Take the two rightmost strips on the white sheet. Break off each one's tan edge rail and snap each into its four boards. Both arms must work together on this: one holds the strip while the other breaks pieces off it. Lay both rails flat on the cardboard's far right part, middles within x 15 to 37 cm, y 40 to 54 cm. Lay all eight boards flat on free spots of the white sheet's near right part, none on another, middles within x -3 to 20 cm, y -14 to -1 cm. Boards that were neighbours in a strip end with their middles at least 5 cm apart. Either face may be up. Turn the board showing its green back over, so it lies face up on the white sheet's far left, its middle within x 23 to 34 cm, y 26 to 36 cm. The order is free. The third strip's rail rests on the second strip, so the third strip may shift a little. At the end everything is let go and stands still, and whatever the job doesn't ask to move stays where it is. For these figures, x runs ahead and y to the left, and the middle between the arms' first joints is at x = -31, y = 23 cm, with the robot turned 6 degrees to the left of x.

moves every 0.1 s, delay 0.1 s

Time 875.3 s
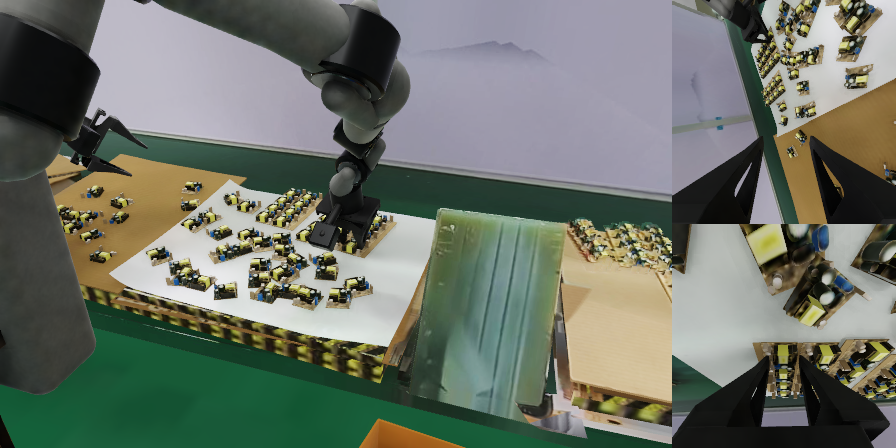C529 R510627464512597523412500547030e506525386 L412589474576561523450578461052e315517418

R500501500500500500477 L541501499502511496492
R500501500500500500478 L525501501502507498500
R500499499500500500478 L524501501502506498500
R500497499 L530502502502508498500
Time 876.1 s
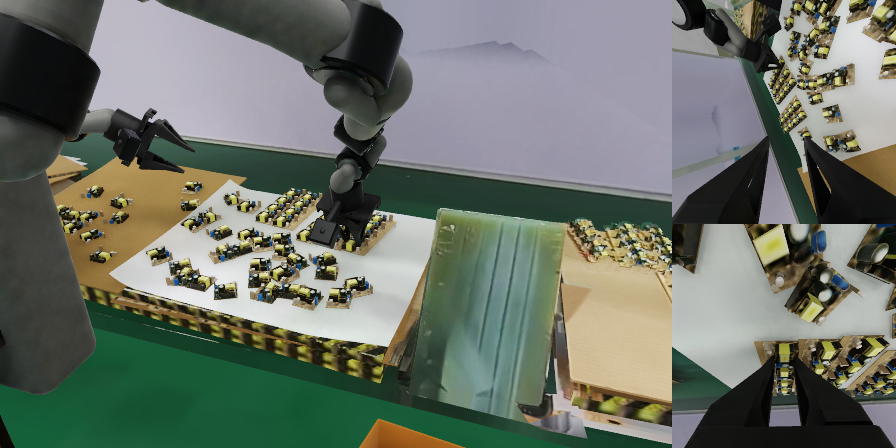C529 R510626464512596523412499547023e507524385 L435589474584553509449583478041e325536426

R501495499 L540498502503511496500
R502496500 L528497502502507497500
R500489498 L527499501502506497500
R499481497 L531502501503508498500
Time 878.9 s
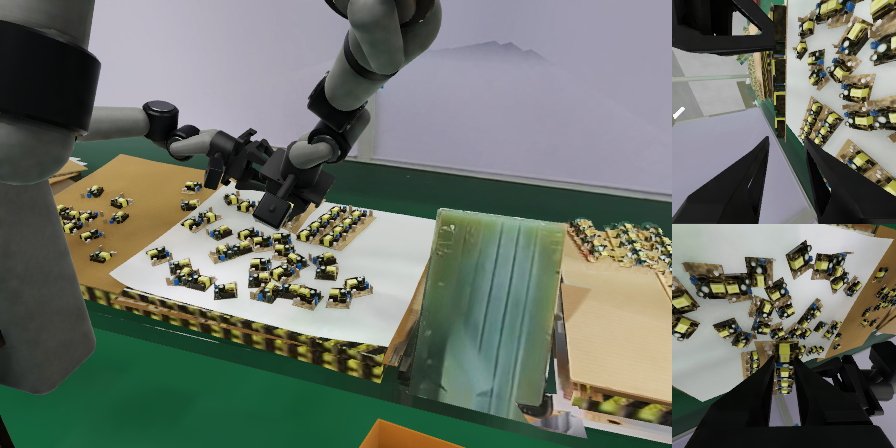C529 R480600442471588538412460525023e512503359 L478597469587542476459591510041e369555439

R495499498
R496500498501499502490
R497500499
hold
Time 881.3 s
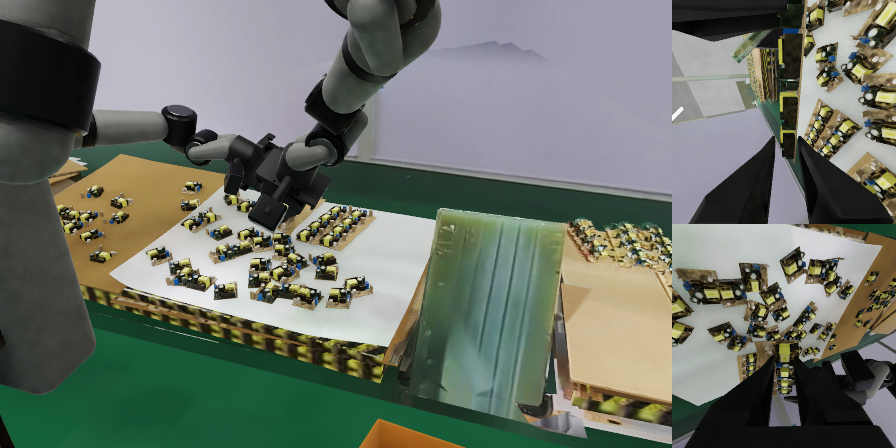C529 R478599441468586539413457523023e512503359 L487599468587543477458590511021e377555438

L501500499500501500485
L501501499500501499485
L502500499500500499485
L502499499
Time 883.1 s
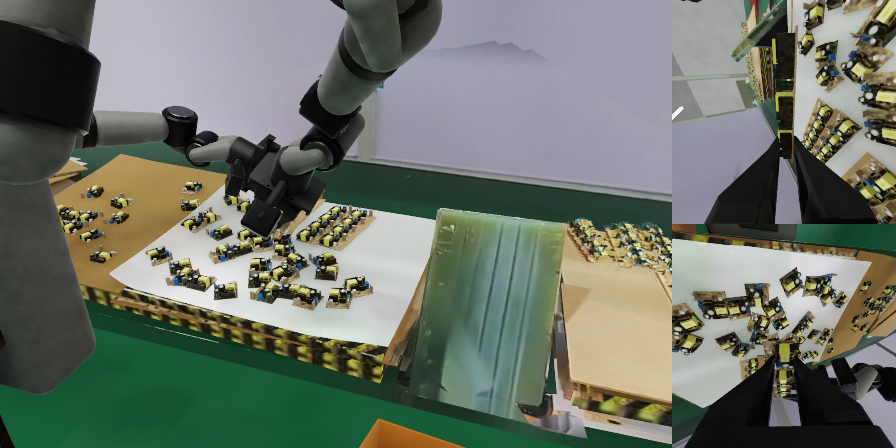C529 R478597434468587538413458523023e511500354 L487600469588543477459590510016e378555438

R528500484500499493490
R524507483499499494490
R523510480497499495490
R528512479497499493490
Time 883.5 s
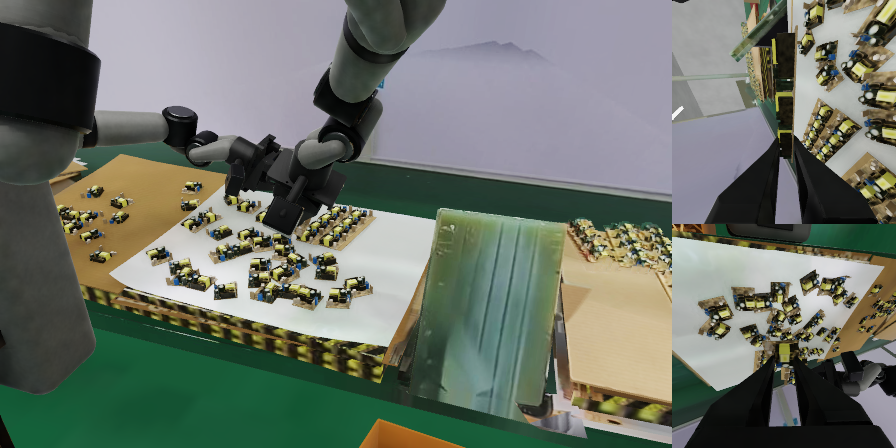C529 R486596430474589538409464521023e509496349 L487600469588543477459590510016e378555438

R527512479497500494490
R526512479497500494490
R528512479497499493490
R527512479497500494490
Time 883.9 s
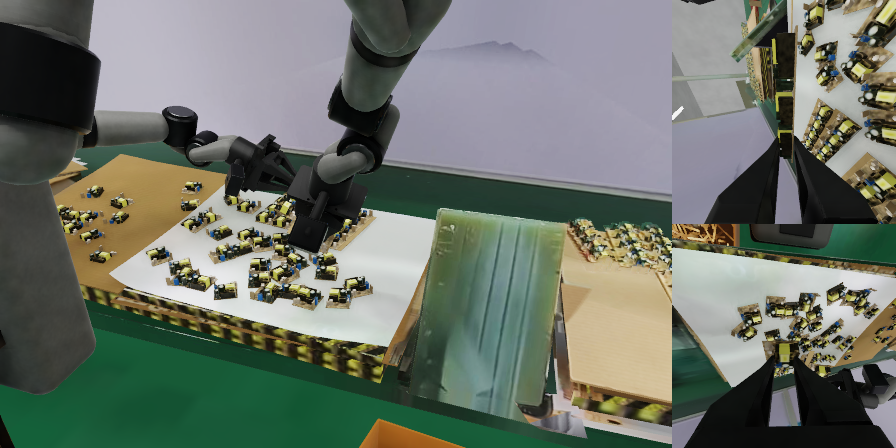C529 R496600423482592535406474521023e509495346 L487600468588543477459590510016e378555438

R526514479498500494490
R527516479498499494490
R526517480498500494490
R523520484497500493490
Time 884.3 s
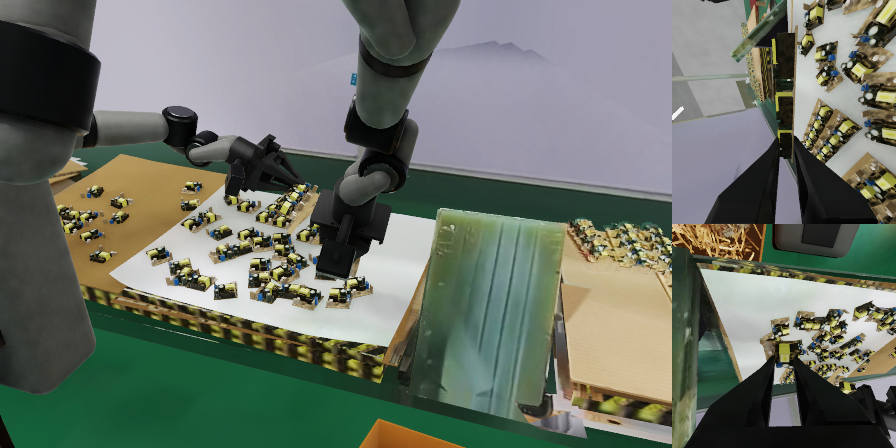C529 R506606415490594531403483520023e509496345 L487600468588543477459590510016e378555438

R521525485497499491490
R517529489497499491490
R509527494498499494490
R505523499498499495490
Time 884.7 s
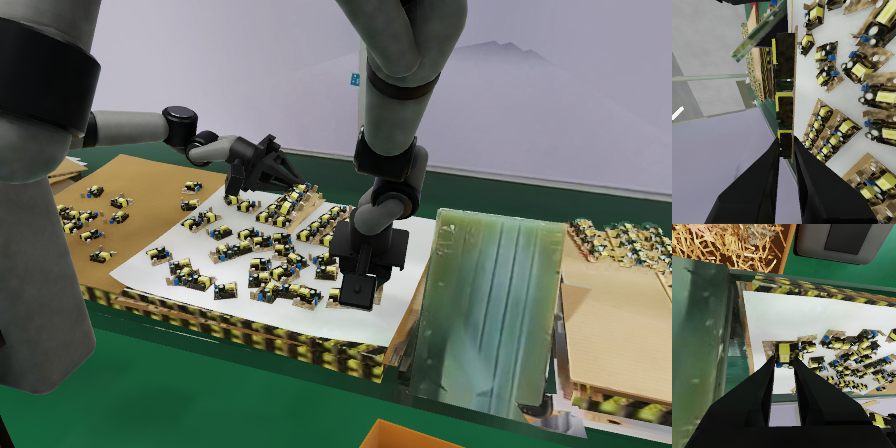C529 R514615410500596528402494519023e510499346 L487600468588543477459590510016e378555438

R505519498498500496490
R504512498
R503510499
R503510500
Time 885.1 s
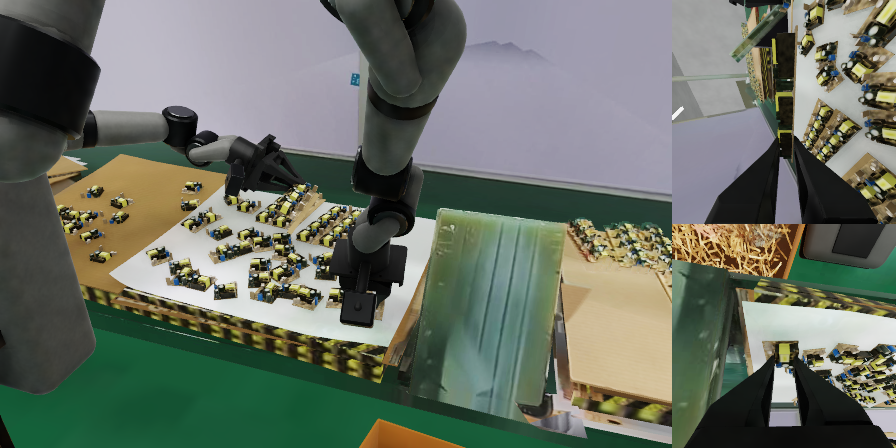C529 R514621409503596526402498518023e511502349 L487600468588543477459591510016e378555438

R502510500
R502508500
R503507500
R503505501
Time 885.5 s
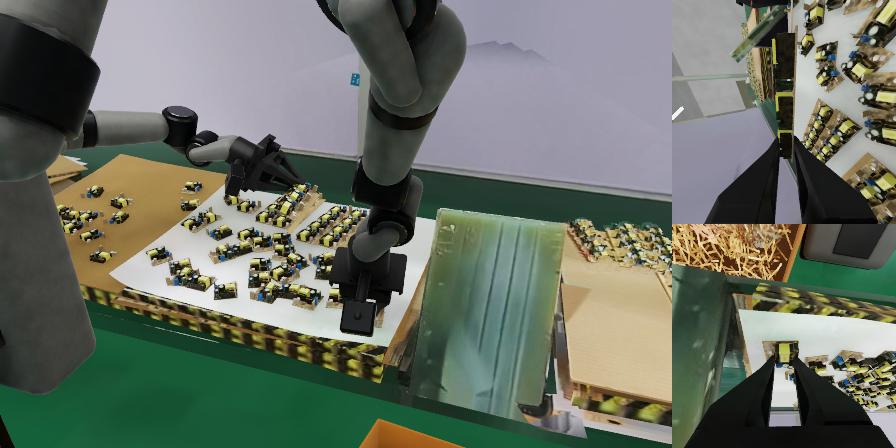C529 R514624409503597526402498518023e512504350 L487600468588543477459590510016e378555438

R503505500
R504506501
R503506501
R503504501
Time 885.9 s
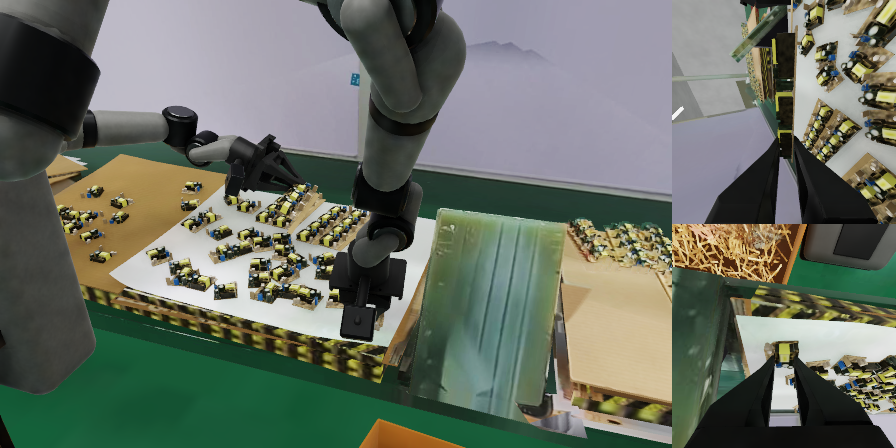C529 R514626409503597526402498518023e512505351 L487600468588543477459590510016e378555438

R503501502
R504501502
R504500501
R504500501
R504500501
R504500501
R504500501
R503500501
R502500501
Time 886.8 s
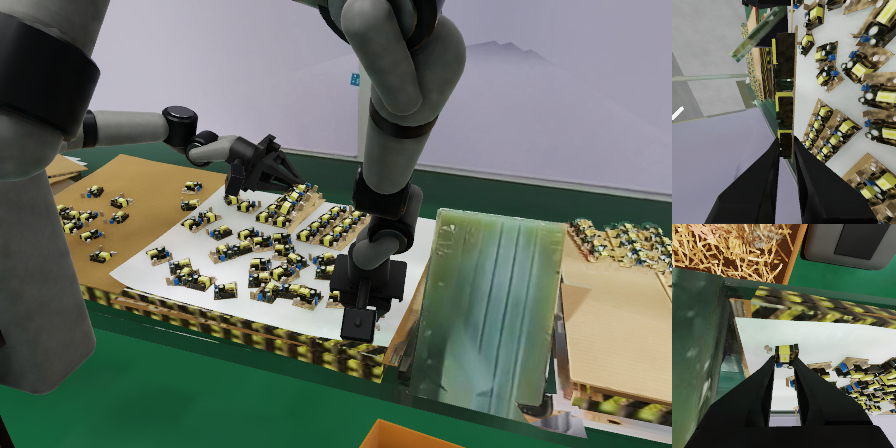C529 R515627409503597526402498519023e512506352 L487600468588543477459590510016e378555438

hold
hold
R501500501500500499514
R500501500500500499513
R499500501500500500512
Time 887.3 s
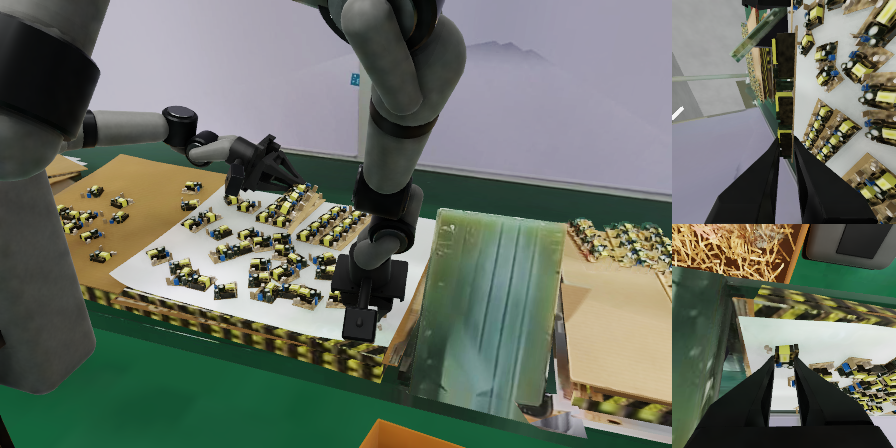C529 R515627409504597526402499519028e512506352 L487600468588543477459590510016e378555438

R498500500
R498500500
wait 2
R498488500
R498476500
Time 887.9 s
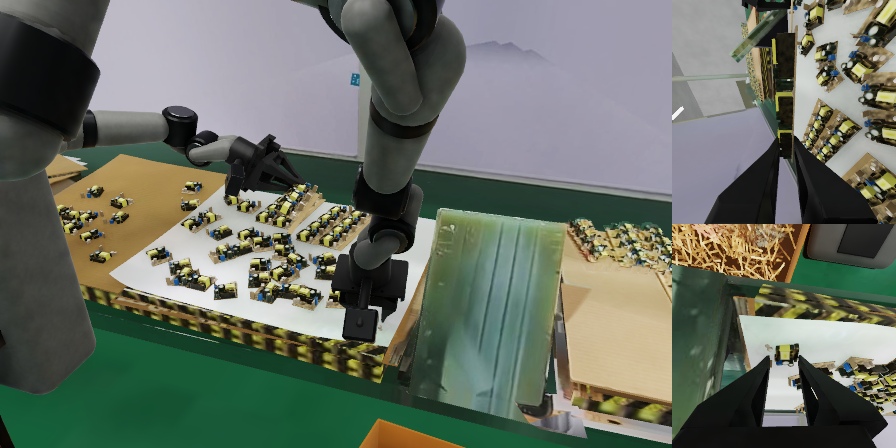C529 R515626409504597526402499519034e512505351 L487600468588543477459590510016e378555438

R495461505502500504507
R493454509502501507507
R487457514502501509500
R485461521503501508500
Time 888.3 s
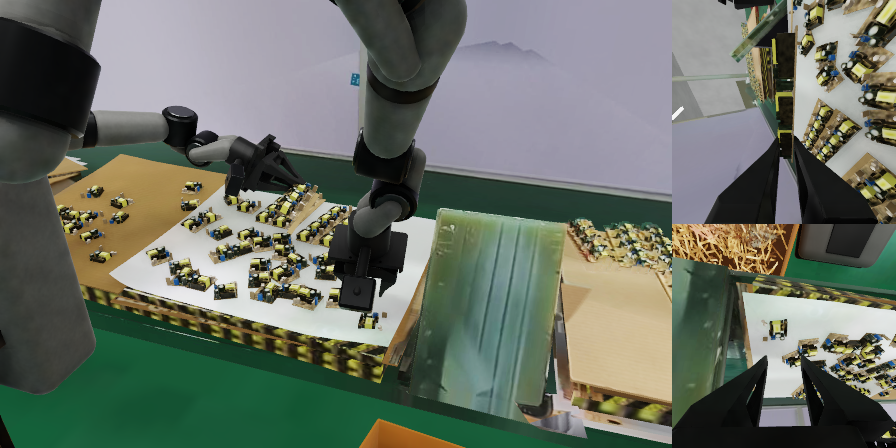C529 R513613411499596527402494519040e510499347 L487600468588543477459590510016e378555438

R480471523502501508500
R478477524502501507500
R478481524502501506500
R475483526501500507500
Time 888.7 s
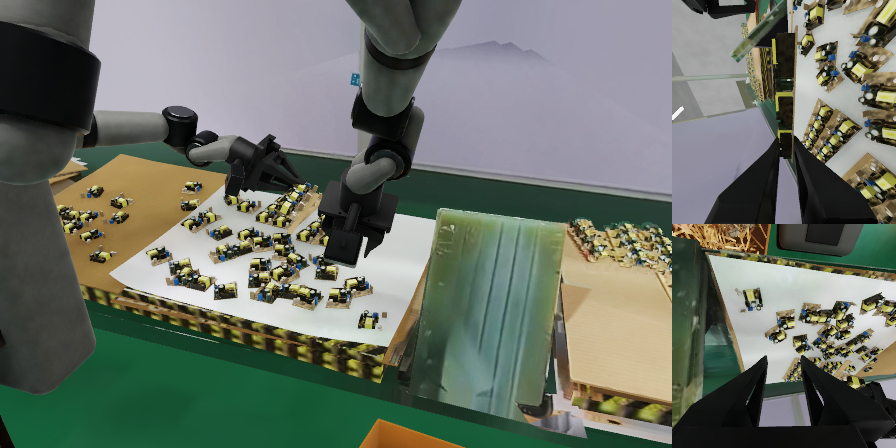C529 R507602420490595530404483521040e509496347 L487600468588543477459590510016e378555438

R476485527501500506500
R477487527501500506500
R478487525501500506500
R478487526501500506500
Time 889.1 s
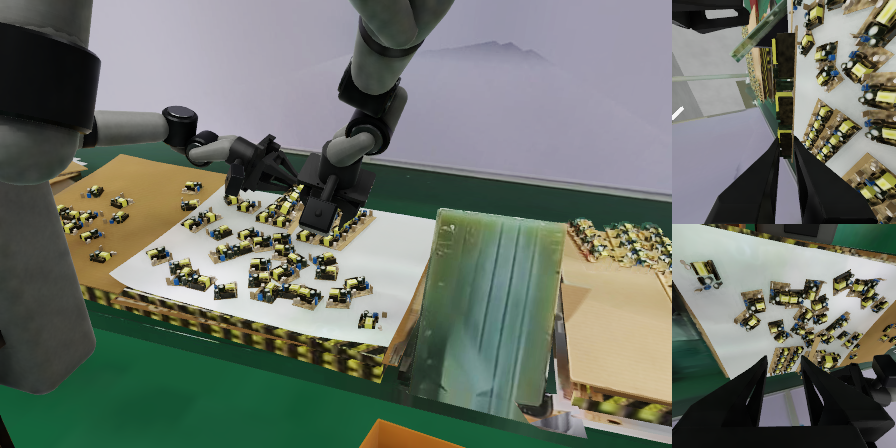C529 R497596431482593532406474522040e510497351 L487600468588543477459590510016e378555438

R480487526501500505500
R481491523501500505500
R483495518501501505500
R486498514501501504500
